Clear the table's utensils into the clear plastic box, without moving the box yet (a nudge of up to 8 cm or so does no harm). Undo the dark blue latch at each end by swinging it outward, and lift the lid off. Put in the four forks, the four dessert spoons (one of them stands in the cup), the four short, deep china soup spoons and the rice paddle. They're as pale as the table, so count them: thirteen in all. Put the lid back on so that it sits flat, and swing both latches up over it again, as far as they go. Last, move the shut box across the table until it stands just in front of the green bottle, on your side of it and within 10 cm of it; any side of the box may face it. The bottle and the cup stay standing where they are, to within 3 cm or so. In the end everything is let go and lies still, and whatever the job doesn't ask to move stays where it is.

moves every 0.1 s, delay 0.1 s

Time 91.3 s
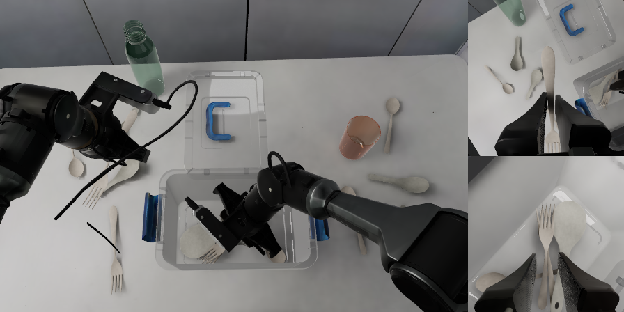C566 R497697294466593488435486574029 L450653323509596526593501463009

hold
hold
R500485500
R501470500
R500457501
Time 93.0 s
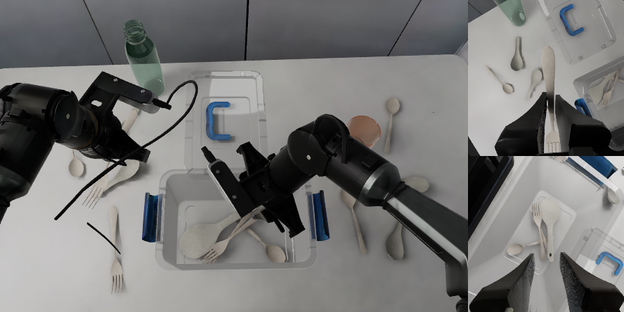C566 R507665301466594496453487587035 L450653323509596527593501462009

R540488525500525496500 L534506482502507499492
R541489525500526496500 L538508481502507499492
R542490524500526496500 L539508481502507498492
R542491524500526495500 L538507482503509498492
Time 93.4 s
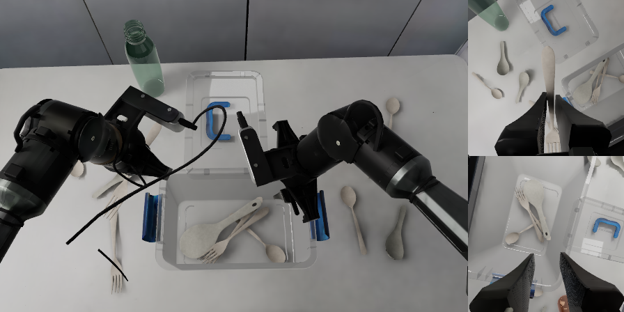C566 R518662310470595505479488597035 L461654317513595527589501454009

R542491524500526496500 L538507483503509498492
R542490524500526496500 L538506483503509498492
R541488525502526497500 L538507484502509498492
R541487526503526498500 L539507483502509497492
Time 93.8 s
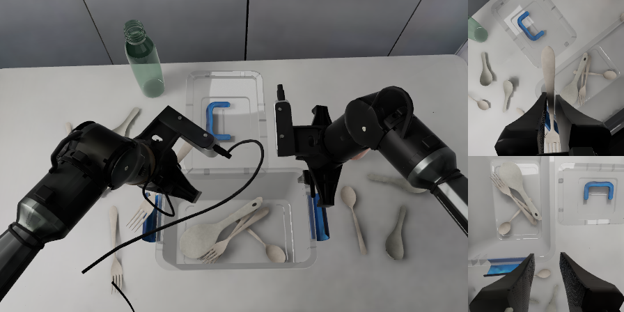C566 R531661317477597511507490599035 L474656311518594528582501443009

R541486526503526498500 L538511484502509497492
R541486527503526499500 L537516484502509497492
R541486527503526499500 L533525486502508498492
R541488526503526499500 L531533488501507499492
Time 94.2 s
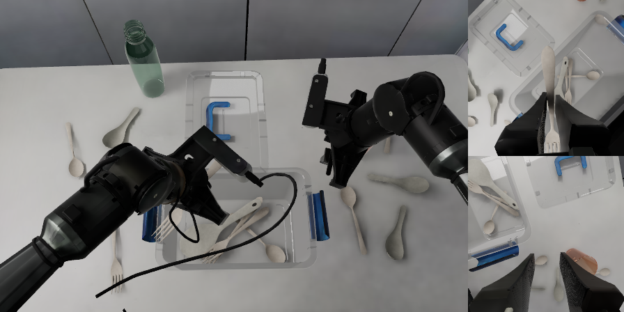C566 R543659325482597518534489593035 L487657305524593528575500434009

R541491525502526499500 L524541492500504500492
R540493525502526499500 L518545495
R540497525501526499500 L510547498
R539499525500526499500 L506548500
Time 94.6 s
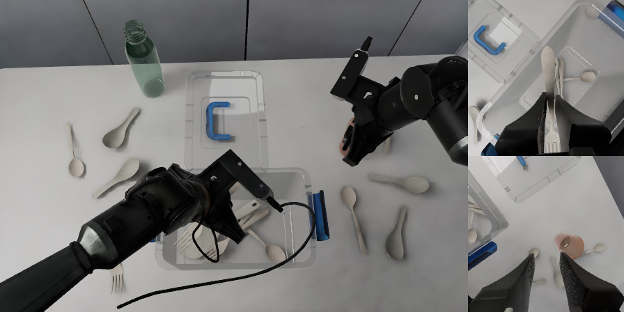C566 R555657333488596524559487580035 L495669302526593527571501430009

R538503524499526500500 L503548501
R537505523499526500500 L502549501
R536509521498526500500 L501548501
R534511521498526500500 L500548501
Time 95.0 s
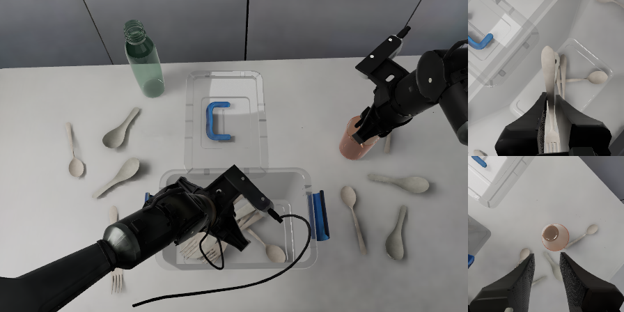C566 R566659340495597524579489560035 L496683301526593527571501430009

R533515521497526501500 L500543500
R532517521497526501500 L500538500
R531520520496525501500 L500525500
R530522519496525501500 L499515500
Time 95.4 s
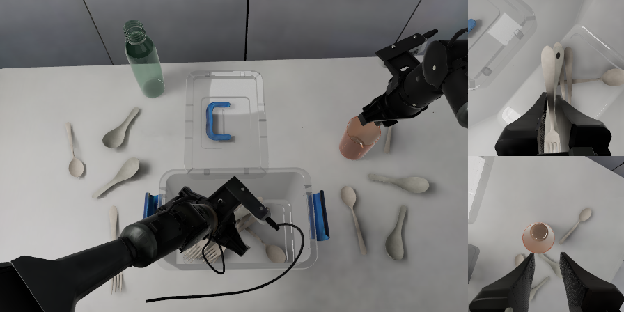C566 R575666345499598519593494536035 L496695302526593527571501430009

R529524518496525501500 L499508499
R529526517496525502500 L498506498
R528526517496525502500 L498507498
R526523516497523501500 L497507498
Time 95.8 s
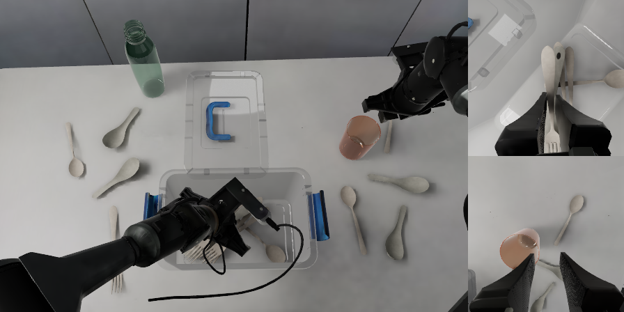C566 R582676350501599512599498510035 L496697302526592528571501430009

R521516513499518501500 L498506498
R518512511499514500500 L499503499
R517509511500512500500
R515507510500511500500
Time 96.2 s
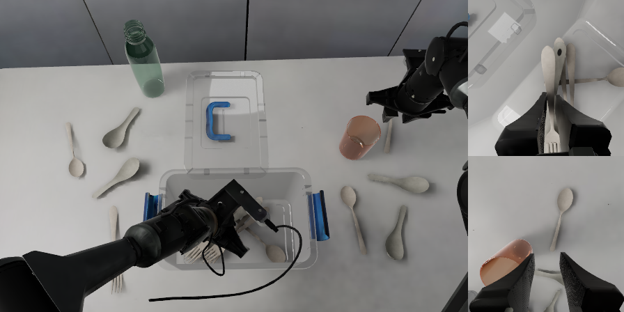C566 R587684353501600508600499491035 L495698301526593527572501430009

R514506508500510500500
R513504507501508500500
R512503506501507500500
R510501506501506500500
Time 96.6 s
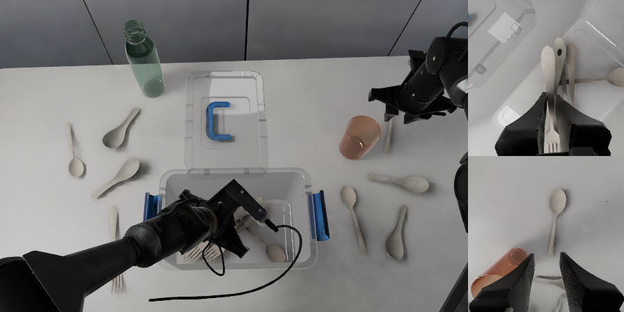C566 R590687355501600506598500482035 L495698301526593527572501430009

R510500507501506500500
R509501507501506500500
R509501506501506500500
R508499504501504500500
